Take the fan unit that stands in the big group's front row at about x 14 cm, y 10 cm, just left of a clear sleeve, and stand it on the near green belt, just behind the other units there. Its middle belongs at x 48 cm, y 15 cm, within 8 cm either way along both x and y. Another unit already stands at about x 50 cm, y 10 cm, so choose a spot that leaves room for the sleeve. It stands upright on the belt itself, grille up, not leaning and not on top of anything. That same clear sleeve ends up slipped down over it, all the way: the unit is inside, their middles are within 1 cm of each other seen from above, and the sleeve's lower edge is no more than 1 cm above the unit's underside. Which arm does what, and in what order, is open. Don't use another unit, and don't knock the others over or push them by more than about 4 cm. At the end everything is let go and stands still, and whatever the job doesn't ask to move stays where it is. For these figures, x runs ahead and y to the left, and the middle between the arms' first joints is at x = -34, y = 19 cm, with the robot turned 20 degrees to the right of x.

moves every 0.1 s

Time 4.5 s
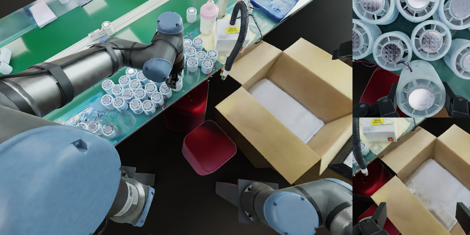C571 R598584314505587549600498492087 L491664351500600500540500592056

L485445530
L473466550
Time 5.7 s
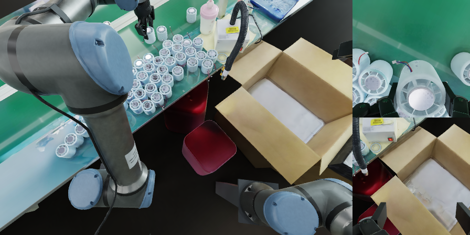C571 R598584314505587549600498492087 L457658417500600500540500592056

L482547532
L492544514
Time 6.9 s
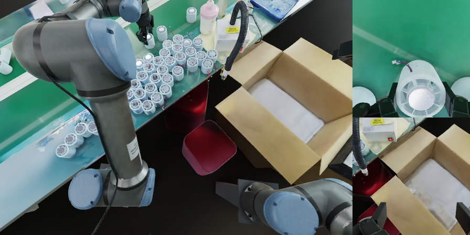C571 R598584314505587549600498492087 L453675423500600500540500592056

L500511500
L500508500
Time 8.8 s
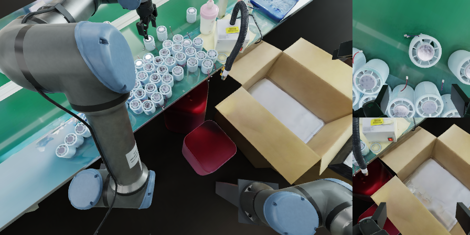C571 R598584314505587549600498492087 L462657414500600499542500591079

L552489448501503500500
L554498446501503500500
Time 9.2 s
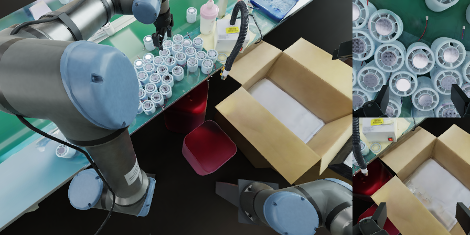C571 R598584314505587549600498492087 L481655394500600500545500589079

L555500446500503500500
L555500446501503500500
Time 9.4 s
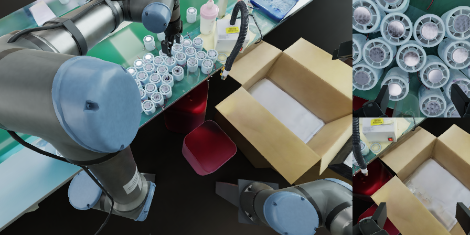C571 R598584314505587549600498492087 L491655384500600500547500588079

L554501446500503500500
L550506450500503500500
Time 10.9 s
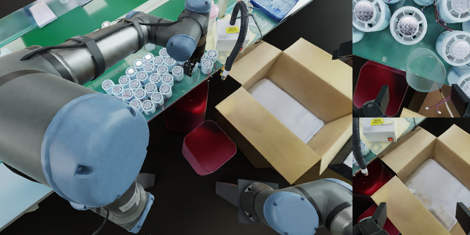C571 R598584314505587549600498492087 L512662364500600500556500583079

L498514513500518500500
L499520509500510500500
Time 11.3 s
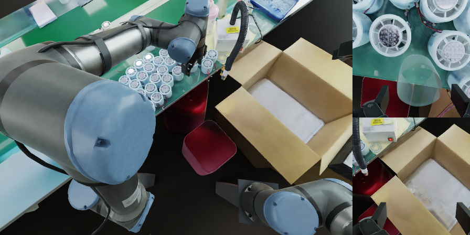C571 R598584314505587549600498492087 L512669367500600500566500575079

L498518500
L499518500
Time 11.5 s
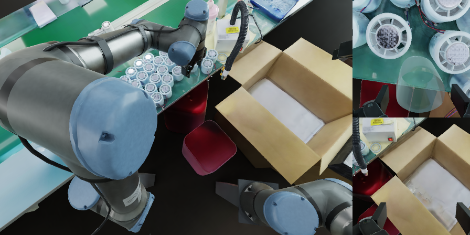C571 R598584314505587549600498492087 L512672367500600500566500575079

L499517500
L499515500
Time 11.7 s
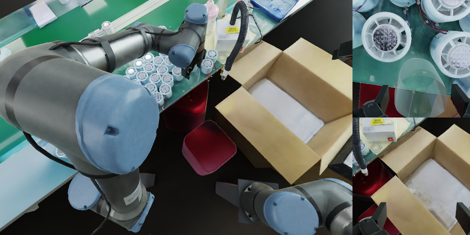C571 R598584314505587549600498492087 L512675367500600500566500575079

L499508499500500500460
L499503500500500500460
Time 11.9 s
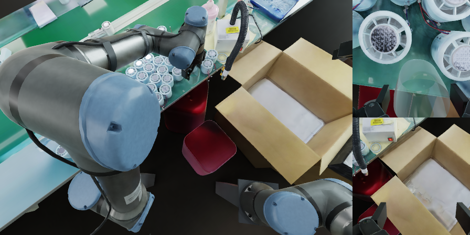C571 R598584314505587549600498492087 L511676367500600500566500575071

L499500500500500500460
L499499500500500500460
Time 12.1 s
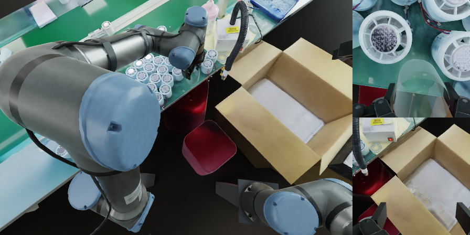C571 R598584314505587549600498492087 L511676367500600500566500575063

L499499500500500500460
L499499500500500500460
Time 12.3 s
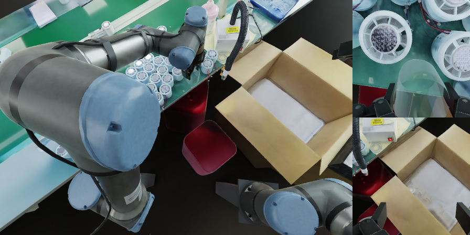C571 R598584314505587549600498492087 L511676367500600500566500575063

L499489500500500500460
L499479500
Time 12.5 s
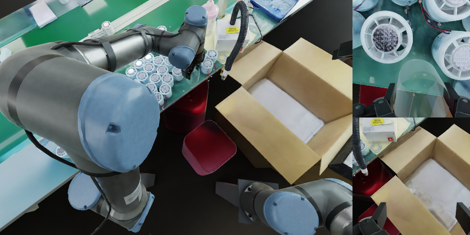C571 R598584314505587549600498492087 L511674367500600500566500575063

L500457501
L500442501
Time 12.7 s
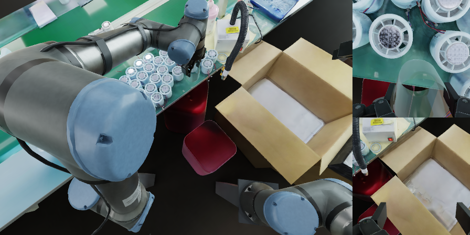C571 R598584314505587549600498492087 L511667367500600500566500575063

L486439514
L471448526
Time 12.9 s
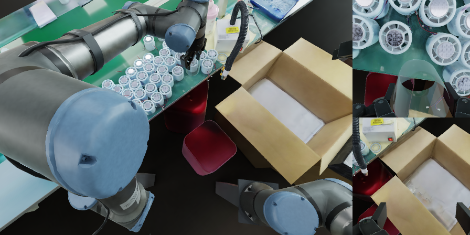C571 R598584314505587549600498492087 L509656370500600500566500575063

L454470543
L448485548
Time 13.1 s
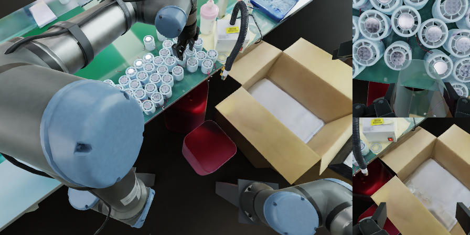C571 R598584314505587549600498492087 L500650378500600500566500575063

L443499553
L444501552
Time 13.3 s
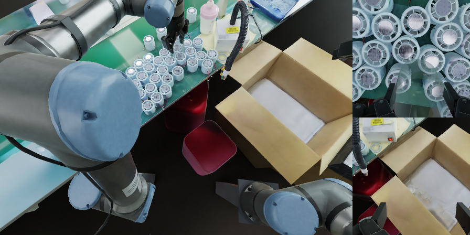C571 R598584314505587549600498492087 L490650388500600500566500575063

L444503553
L444502553
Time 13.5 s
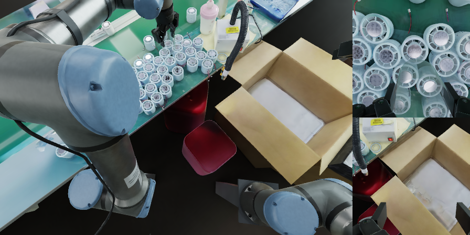C571 R598584314505587549600498492087 L480650397500600500566500575063

L443503553
L443503552
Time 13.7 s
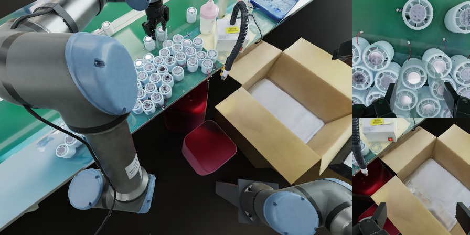C571 R598584314505587549600498492087 L469650407500600500566500575063

L447508548
L451512545
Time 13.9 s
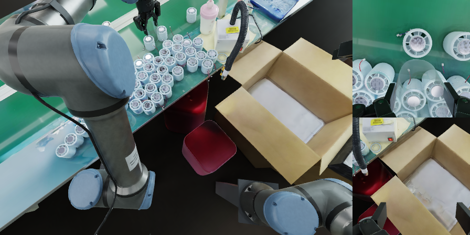C571 R598584314505587549600498492087 L460652416500600500566500575063

L467517530
L480519518
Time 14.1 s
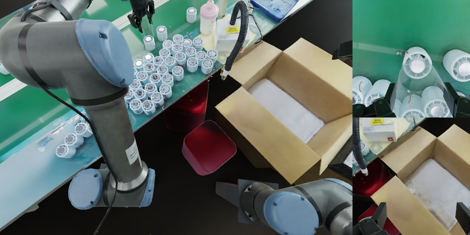C571 R598584314505587549600498492087 L454654422500600500566500575063

L494513506
L497507503
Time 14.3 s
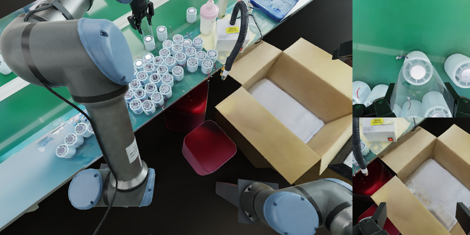C571 R598584314505587549600498492087 L453657423500600500566500575063

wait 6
L499502501
L499505502
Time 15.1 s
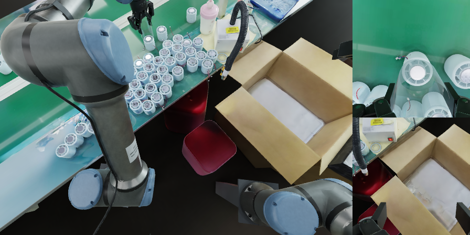C571 R598584314505587549600498492087 L453657423500600500566500575063

L499507501
L500508500
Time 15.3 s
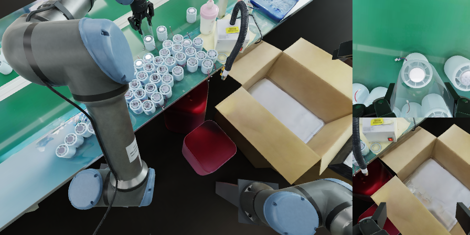C571 R598584314505587549600498492087 L453658424500600500566500575063

L500508499
L500508499
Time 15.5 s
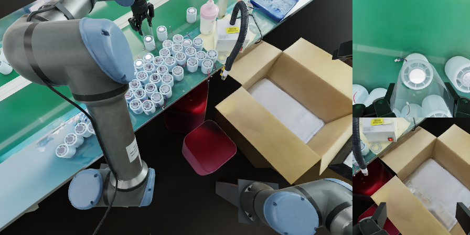C571 R598584314505587549600498492087 L453660424500600500566500575063

L500509499
L500510499
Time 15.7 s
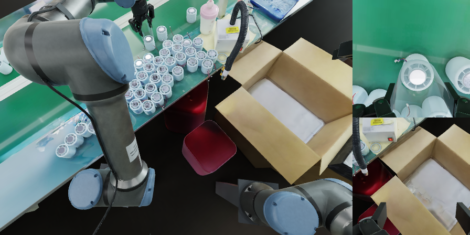C571 R598584314505587549600498492087 L453661424500600500566500575063

L500515500
L500520499
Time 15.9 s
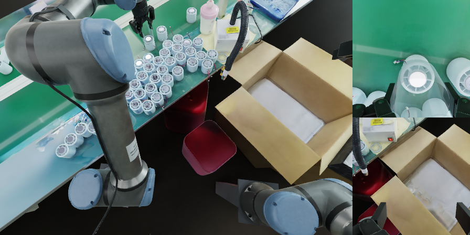C571 R598584314505587549600498492087 L453664424500600500566500575063

L500524499
L500525499
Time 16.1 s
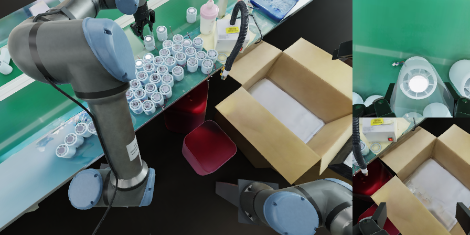C571 R598584314505587549600498492087 L453668424500600500566500575063

L500521499
L500517499
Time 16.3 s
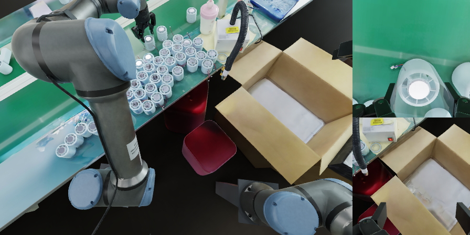C571 R598584314505587549600498492087 L453672424500600500566500575063

L500512499
L500510499
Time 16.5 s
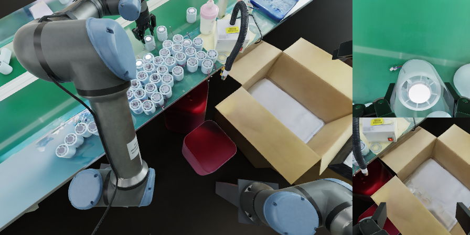C571 R598584314505587549600498492087 L453674424500600500566500575063

L500505499
L500502499
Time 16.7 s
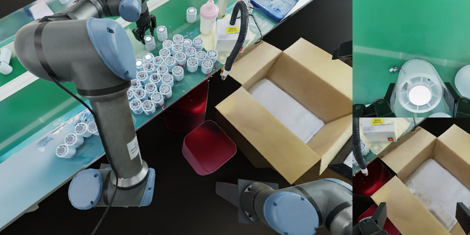C571 R598584314505587549600498492087 L453675424500600500566500575063

L500500499500500500516
L500499499500500500516
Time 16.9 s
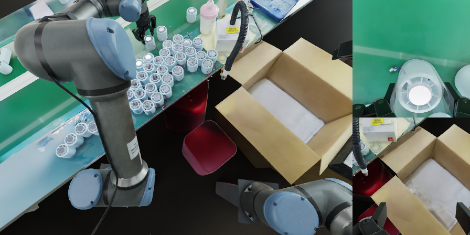C571 R598584314505587549600498492087 L453675423500600500566500575066

L500499499500500500516
L500499500500500500511
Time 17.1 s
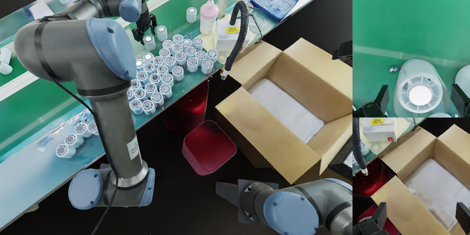C571 R598584314505587549600498492087 L453675423500600500566500575079

hold
hold
L500488500
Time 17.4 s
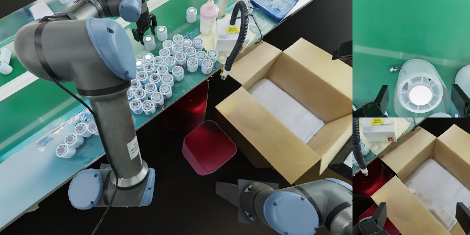C571 R598584314505587549600498492087 L453675423500600500566500575080

L500477500
L500458501
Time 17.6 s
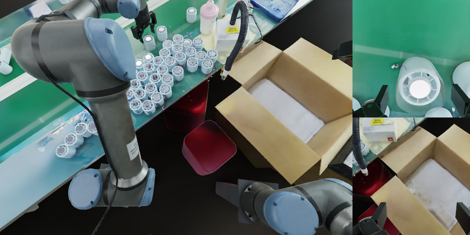C571 R598584314505587549600498492087 L453670423500600500566500575080

L500448501
L500452501
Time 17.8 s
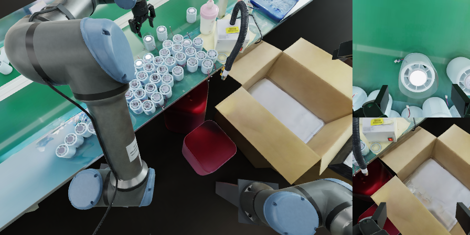C571 R598584314505587549600498492087 L453660423500600500566500575080

L500465500
L500484500
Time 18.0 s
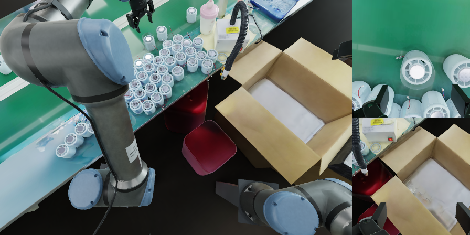C571 R598584314505587549600498492087 L453654423500600500566500575080

L500493500
hold
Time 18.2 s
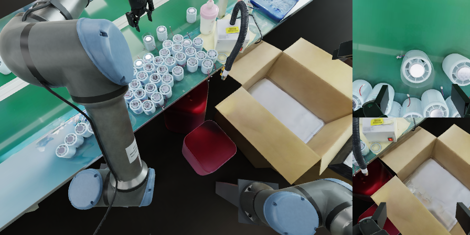C571 R598584314505587549600498492087 L453654423500600500566500575080

hold
hold
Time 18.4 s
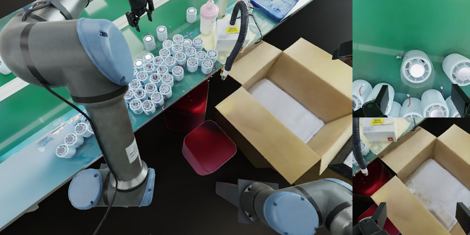C571 R598584314505587549600498492087 L453654423500600500566500575080

hold
hold
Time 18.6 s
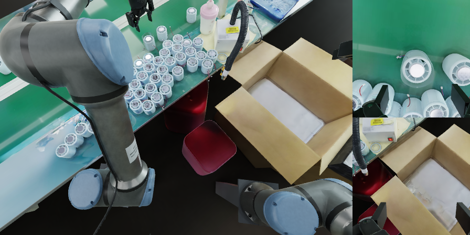C571 R598584314505587549600498492087 L453654423500600500566500575080

hold
hold
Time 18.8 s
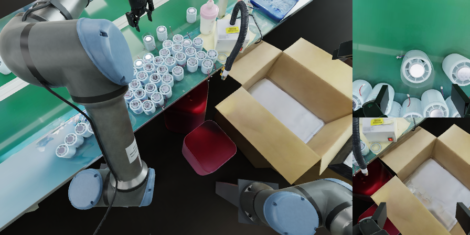C571 R598584314505587549600498492087 L453653423500600500566500575080

hold
hold
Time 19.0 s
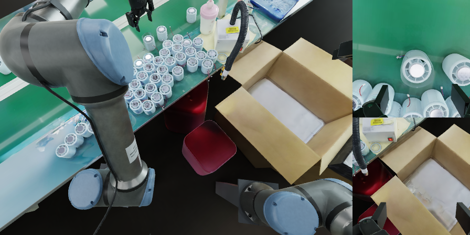C571 R598584314505587549600498492087 L453654423500600500566500575080

hold
hold
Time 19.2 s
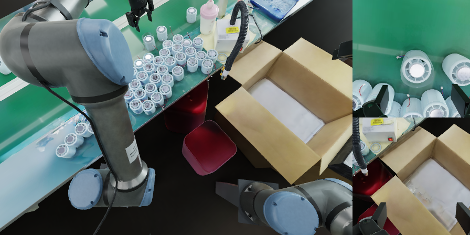C571 R598584314505587549600498492087 L453654423500600500566500575080

done
